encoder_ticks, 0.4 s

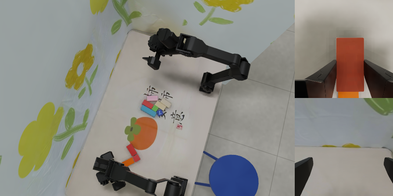R joints 1 70 74 -43 0 0, 355 -278 293, 77 1 -63, 1 -100 -1, 86. L joints 2 101 64 -38 -13 -41, 358 331 50, 23 24 -94, 70 -72 -1, 29. Camera 204 155 1316, 7 -20 -98, -95 -31 -1
2054,2843,2890,1554,2045,2048,86,2069,3196,2772,1613,1895,1584,29

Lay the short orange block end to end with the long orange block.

2054,2843,2890,1554,2045,2048,86,2066,3217,2741,1664,1894,1581,25
